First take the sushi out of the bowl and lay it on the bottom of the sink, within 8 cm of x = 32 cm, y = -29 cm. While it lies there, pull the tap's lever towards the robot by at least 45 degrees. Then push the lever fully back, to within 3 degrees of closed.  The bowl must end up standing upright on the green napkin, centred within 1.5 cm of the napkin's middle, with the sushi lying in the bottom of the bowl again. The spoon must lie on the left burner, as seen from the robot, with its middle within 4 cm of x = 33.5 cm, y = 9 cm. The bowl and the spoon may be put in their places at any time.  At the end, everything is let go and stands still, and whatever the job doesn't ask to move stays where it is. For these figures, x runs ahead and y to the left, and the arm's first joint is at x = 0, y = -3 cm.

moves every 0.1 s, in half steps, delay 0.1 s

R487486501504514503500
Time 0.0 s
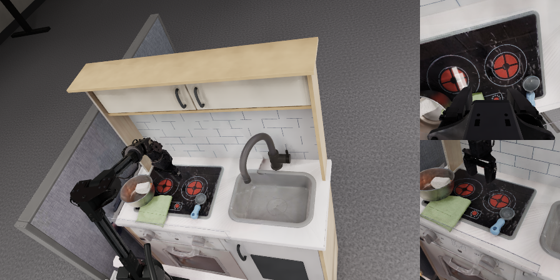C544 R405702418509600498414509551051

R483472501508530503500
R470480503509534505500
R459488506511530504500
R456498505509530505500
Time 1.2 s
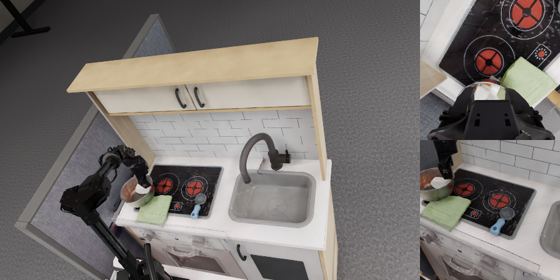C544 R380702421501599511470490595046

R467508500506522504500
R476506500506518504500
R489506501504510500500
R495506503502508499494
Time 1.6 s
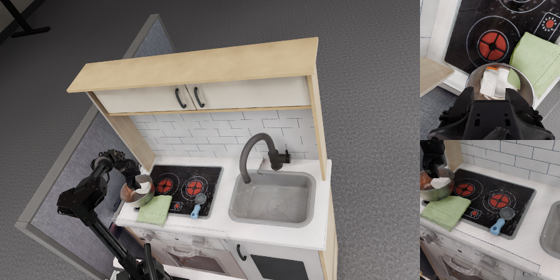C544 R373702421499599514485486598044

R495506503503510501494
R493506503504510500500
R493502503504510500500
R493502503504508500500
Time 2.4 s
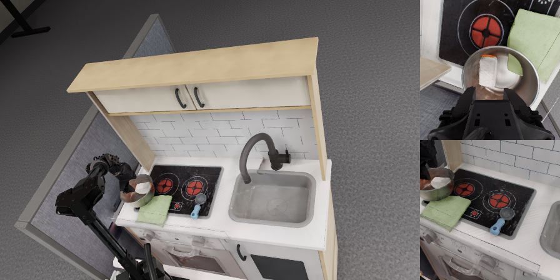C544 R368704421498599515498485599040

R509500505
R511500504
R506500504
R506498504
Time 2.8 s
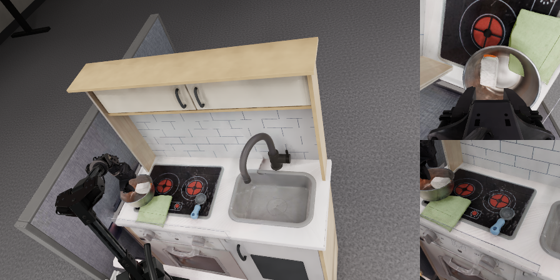C544 R368704421498599517497483599040

R504500500
hold
R506516504500506500500
R509532505500512500500
R509528500497510499500
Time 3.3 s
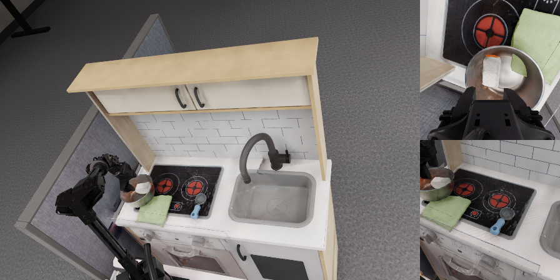C544 R368706422499598518500482598040

R508526498
R507526501
R508530498
R508518498
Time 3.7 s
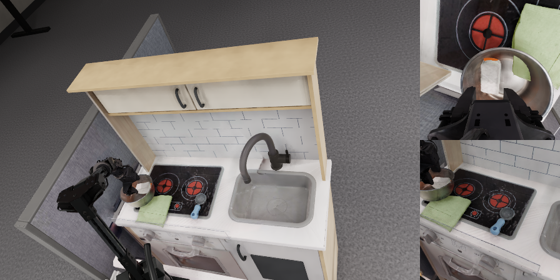C544 R368710423499598518501482598040

R506514499
R506516499
R508520498
R506520499
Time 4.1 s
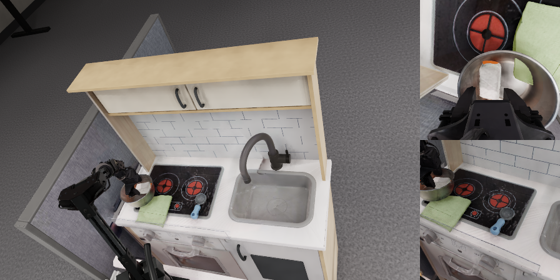C544 R369713423499598518501482598040

R506518499
R507514497
R505508497500502500460
R506504499500502500460
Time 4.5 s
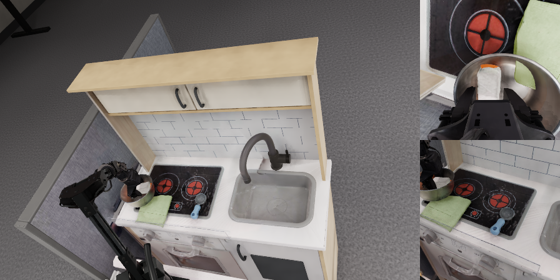C544 R369715423499598518501482598028

R505504497497502499474
R505504496497502499475
R505504497497500499475
R504502498497500499475
R504502498
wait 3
R500460491
R500418485
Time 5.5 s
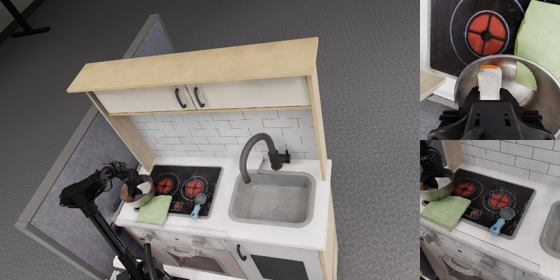C544 R370715422500599515502485599026

R517408479503496501490
R533404476508494503490
R554444473506490504490
R563480475504486503490
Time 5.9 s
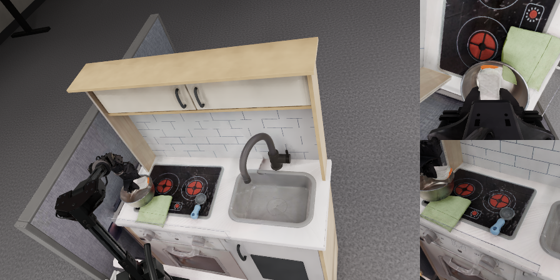C544 R377700417501599516495484599026

R562496476502490504490
R561500480504488505490
R565500479504486503490
R564502477504490503490
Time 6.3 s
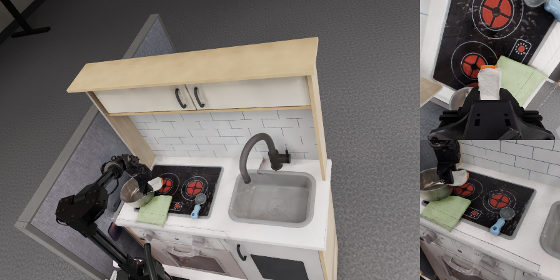C544 R390701412498599514482486597026

R562502478504490503490
R567502478505488502490
R564502481505490502490
R565504479504492503490
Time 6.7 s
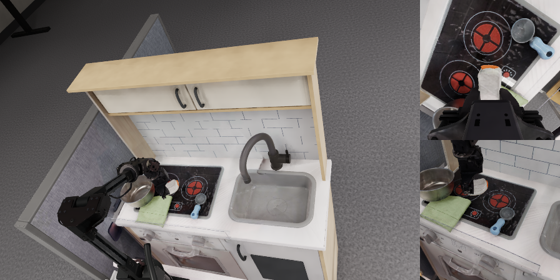C544 R403703407495599514471485594026

R568502479504488503490
R565504479504490503490
R564506477504492503490
R566506476503490501490
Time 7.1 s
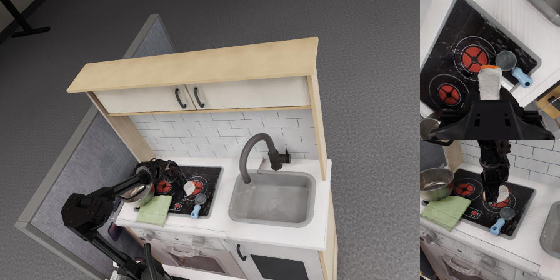C544 R416704403493598517459482589026

R564504477503490501490
R565508479502490504490
R568508479502488504490
R565508479501490502490
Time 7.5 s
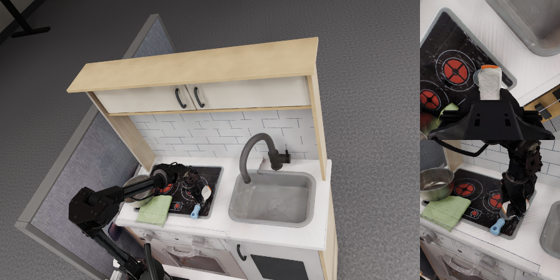C544 R429707397489598514448482584026

R567504482504490500490
R569504481504488500490
R566506480503490501490
R569506481503490501490
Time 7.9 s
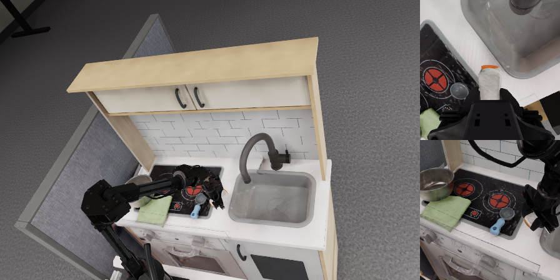C544 R442709392488598514439482577026

R569506481503486501490
R567506482503486501490
R569508488503488501490
R573510495502486499490
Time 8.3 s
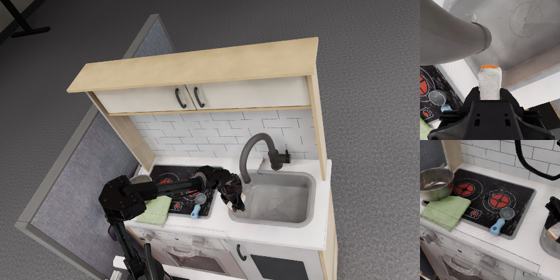C544 R454710389484598514432479570026

R570510498502486499490
R568516504502484499490
R570520509502482499490
R565520512502484499490
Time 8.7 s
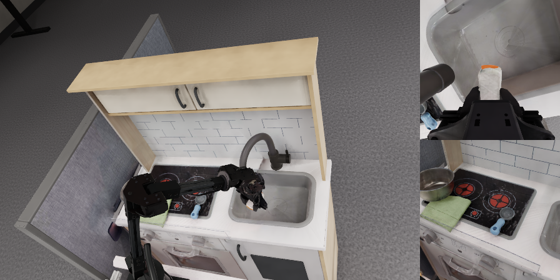C544 R468714389483598513424478561026

R546538514500490500490
R532550516500492500490
R517536512500494500490
R505530511
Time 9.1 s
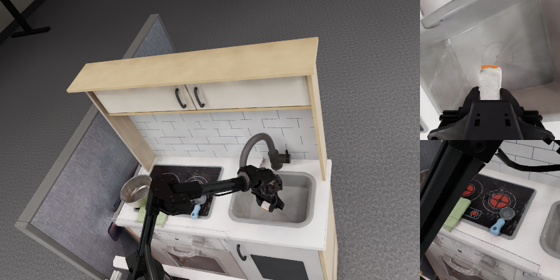C544 R474722391479597511422477558026

R501530513
R498530514
R497518512
R497512512
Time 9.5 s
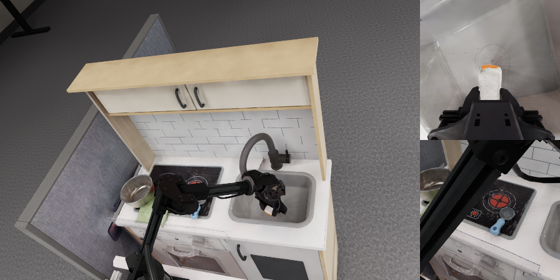C544 R475728391481598511422478558026

R496514511
R496514511
R496512511
R499510512
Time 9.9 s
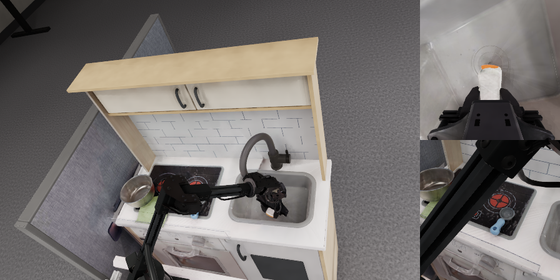C544 R476731391482598511422479558026

R497512512
R497512512
R497506512
R497500512
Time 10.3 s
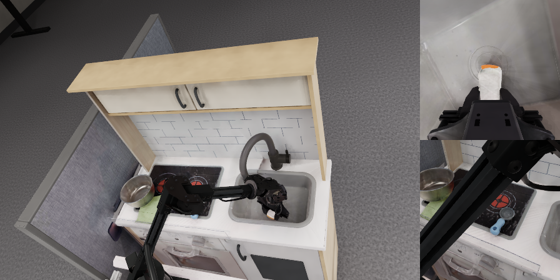C544 R476733390483598511422480558026

R497500512
R497500512
R498500514
R498500514
R496500511
R495500509
R498500505
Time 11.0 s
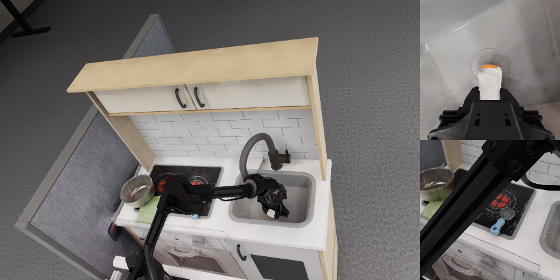C544 R476733392484598512421480558026

R498500505
hold
R498500501501500502516
R498500501500500500516
R499502498500500500513
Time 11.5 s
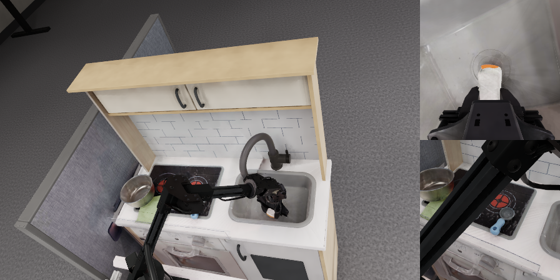C544 R475733392483598512420479557038

R503496496
R506496495
R507496497
R504496498
R513458500
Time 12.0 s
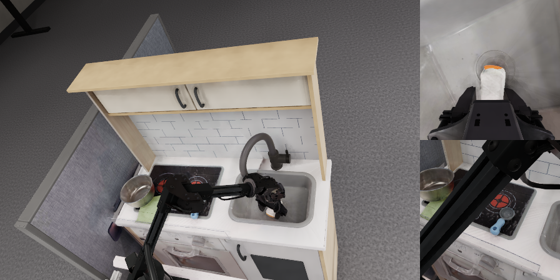C544 R475733393483598512420479556040

R524420500
R527430505507516501500
R533446513517532499500
R529466511517536503500
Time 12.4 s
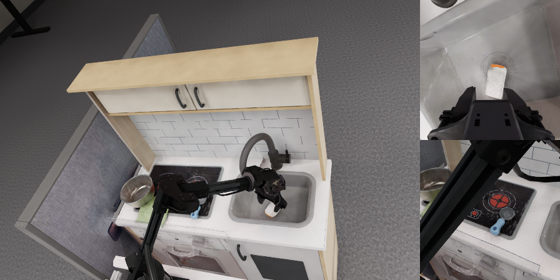C544 R477724395480596518426474561040

R528472513516534506500
R531472519516534506496
R529474520516536506500
R526478519516534506495
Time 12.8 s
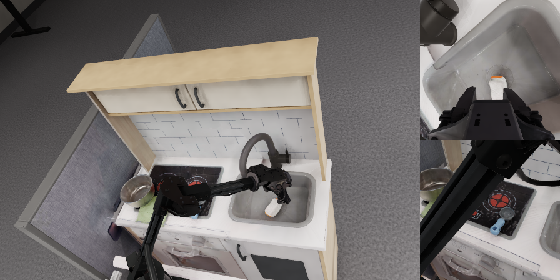C544 R482718400483593533444463574038

R526476519515534504500
R525474521515534504500
R524474524517534503500
R523472525517534503500
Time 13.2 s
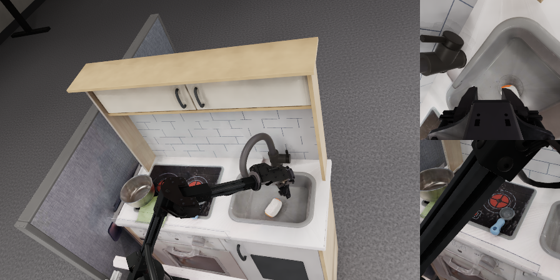C544 R486714405488588547465452581035

R522472523516534506500
R523472525518536505495
R521470526517536503495
R516468525515532504495
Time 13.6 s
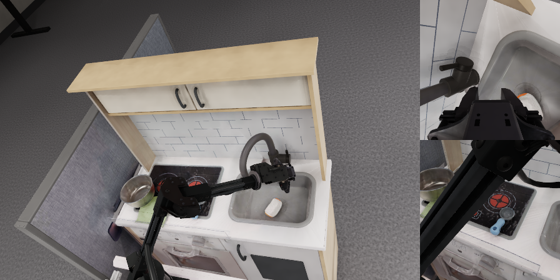C544 R490709410498581558489442581031

R513470527515532504500
R514472529517534503500
R511472533517532503500
R505482540513524505500
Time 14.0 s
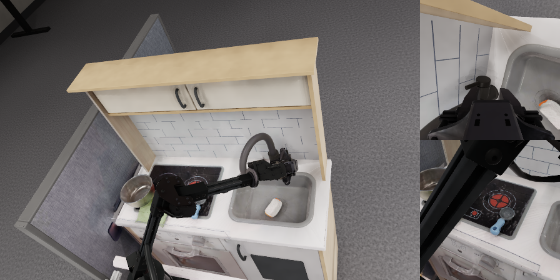C544 R496703414513574566511432573029

R506490541509518505500
R502496528505510502500
R503506521
R506510522
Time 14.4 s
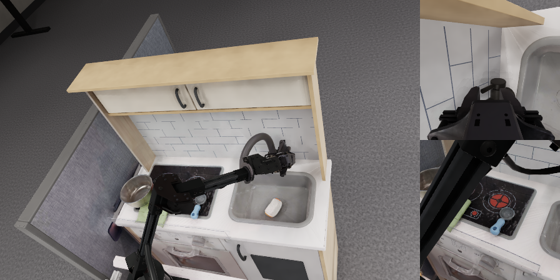C544 R496701420518571568518430569029

R505512520
R504514518
R501510513
R501510506
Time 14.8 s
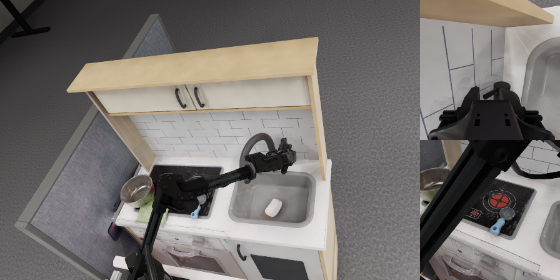C544 R497703423517571568518429568029

R502514504
R500514504
R500516504
R500512504
